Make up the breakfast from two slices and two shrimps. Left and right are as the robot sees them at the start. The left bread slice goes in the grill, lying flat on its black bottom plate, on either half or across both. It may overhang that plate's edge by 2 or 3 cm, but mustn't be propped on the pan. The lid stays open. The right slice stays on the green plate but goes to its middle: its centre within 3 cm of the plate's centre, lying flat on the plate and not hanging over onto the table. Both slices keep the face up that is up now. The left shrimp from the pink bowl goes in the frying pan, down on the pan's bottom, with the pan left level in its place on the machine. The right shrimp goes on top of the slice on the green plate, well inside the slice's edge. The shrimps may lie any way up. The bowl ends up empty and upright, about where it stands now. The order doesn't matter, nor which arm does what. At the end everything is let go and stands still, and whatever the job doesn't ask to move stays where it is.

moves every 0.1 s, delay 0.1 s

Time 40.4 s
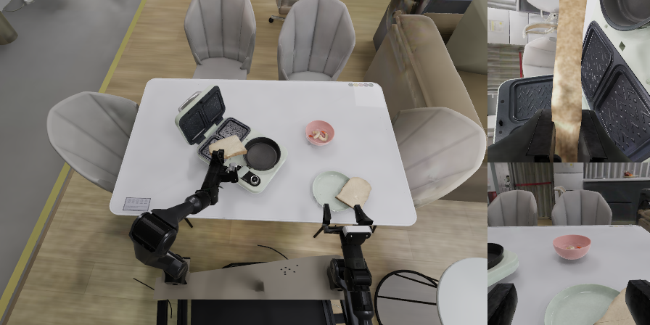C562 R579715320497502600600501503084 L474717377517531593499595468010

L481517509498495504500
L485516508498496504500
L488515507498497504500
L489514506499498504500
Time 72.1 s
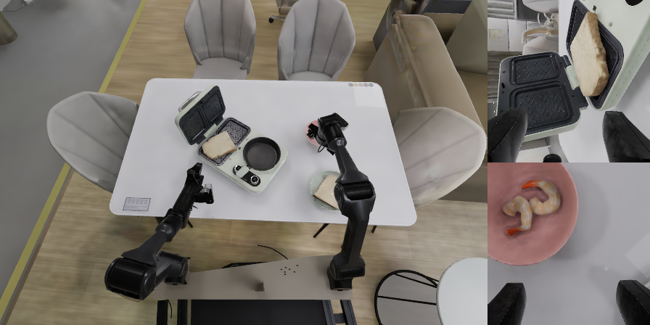C562 R576733394517595527566510425069 L455717357523532592494595468054

R499498502 L500516502495501502500
R500498502 L500516502495501502500
R500498502 L500516503495501502500
R500498502 L500516503495500502500
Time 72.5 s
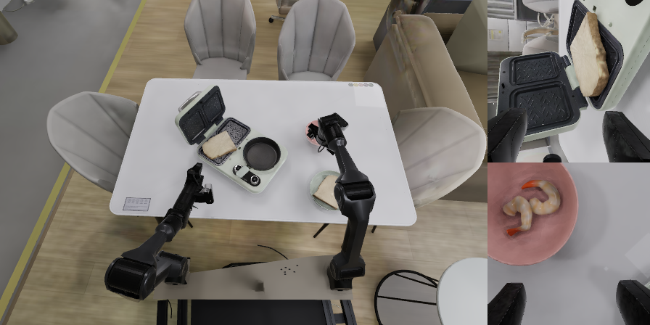C562 R576733394517595527566510425069 L456717357523532592494595468054

R499498502 L500516502495500502500
R499498502 L500516503495500502500
R500498502 L500516503495500502500
R500498502 L500516502495501502500
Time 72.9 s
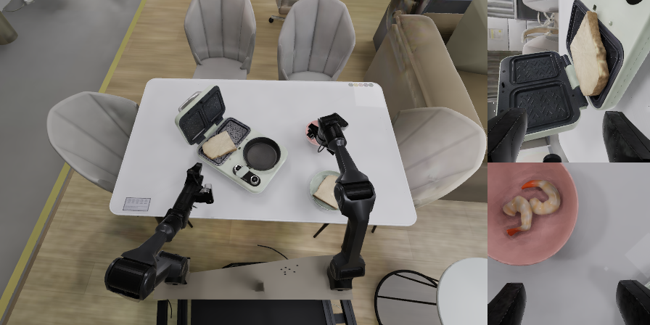C562 R576733394517595527566510425069 L455717357523532592494595468054

R500498502 L500516502495501502500
R499497507503492500473 L500516503495501502500
R498497513503484499473 L500516503495500502500
R499497516503479499484 L500516502495500502500
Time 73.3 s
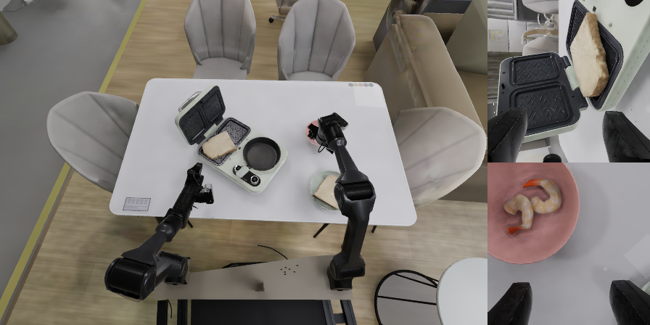C562 R576733394516595527569509428052 L456717357524532592494595468054

R501497519503477499500 L500516503495500502500
R501499520503477499500 L500516503495500502500
R501501520503477499500 L500516503495500502500
R501501519504477499500 L500516502495501502500
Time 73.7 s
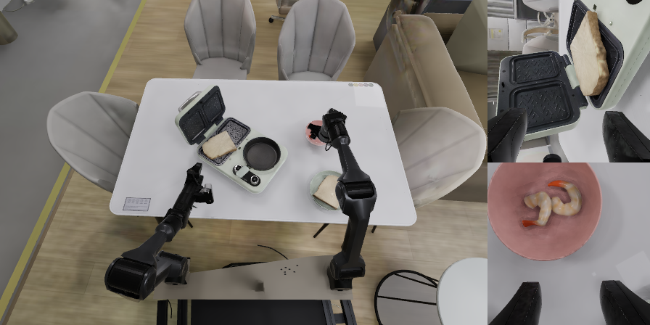C562 R576731396510595530585508447043 L455717357523532592494595468054

R501500519504477499500 L501516502495501502500
R501499520505477499500 L501516502495501502500
R501498520506477499500 L501516503495501502500
R501498519506477499500 L500516503495500502500
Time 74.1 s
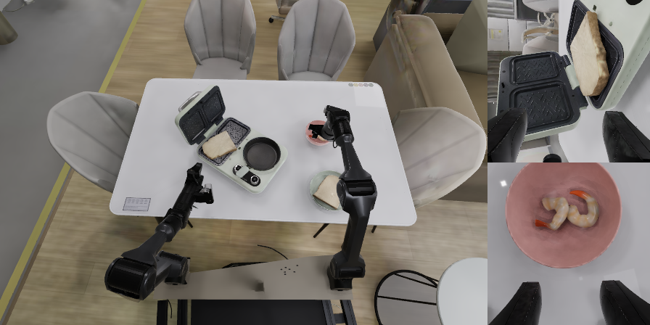C562 R577731400503595532595506471043 L455717357523532592494595468054

R501497519507477499500 L500516502495500502500
R501496519508479499500 L500516503495500502500
R500496519508480500500 L500516503495501502500
R500496518508484500500 L501516502495501502500
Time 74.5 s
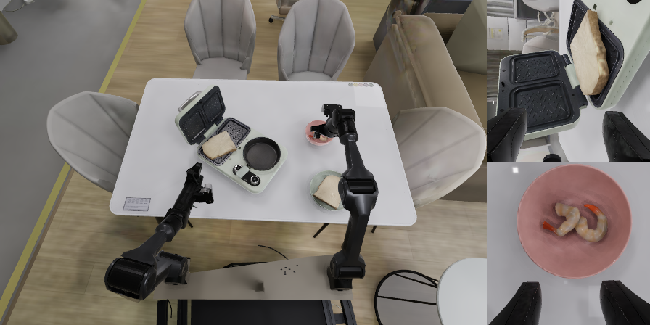C562 R579731402497594534600504496043 L455717357523532592494595468054

R500495518508485500500 L501516502495501502500
R500495518509485500500 L501516502495501502500
R500494518509486500500 L500516503495500502500
R499495516508492501500 L500516503495500502500
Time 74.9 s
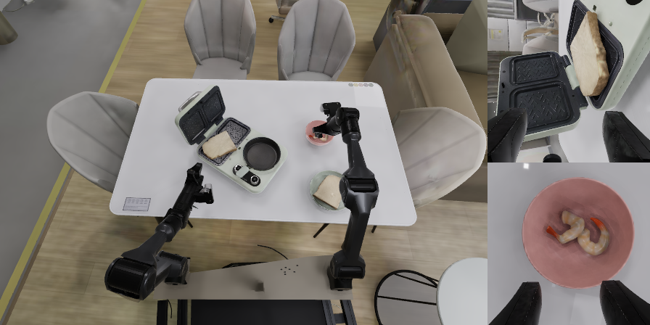C562 R580730404493593536599502515043 L455717357523532592494595468054

R498495514507497502500 L500516503495500502500
R497496513506500503500 L500516503495501502500
R497496512506501503500 L501516502495501502500
R497496512506501504500 L501516502495501502500
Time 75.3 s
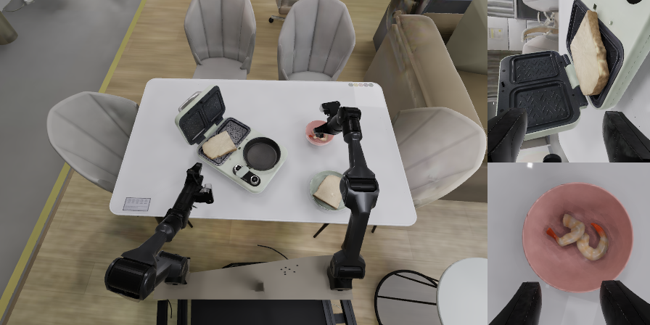C562 R581730405492593536598500521043 L455717357523532592494595468054

R497496512506501504500 L501516502495501502500
R497496512506501503500 L500516503495500502500
R497496511506501503500 L500516503495500502500
R497496511506501503500 L500516503495500502500
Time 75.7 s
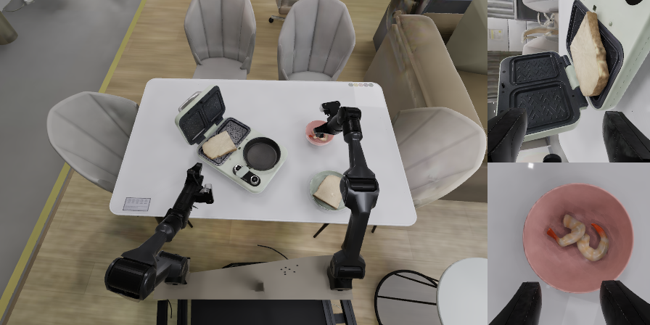C562 R581730405492593536598501521043 L455717357523532592494595468054

R497496512506501503500 L500516502495501502500
R497496512506501503500 L501516502495501502500
R497496511506501503500 L501516502495501502500
R497496511506501503500 L500516502495500502500
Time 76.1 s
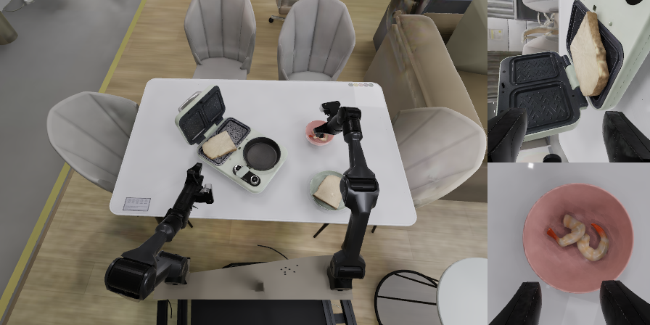C562 R581730405492593536598501521043 L455717357523532592494595468054

R497496512506501503500 L500516503495500502500
R497496512506501503500 L500516503495500502500
R497496511506501503500 L500516502495501502500
R497496511506501503500 L501516502495501502500
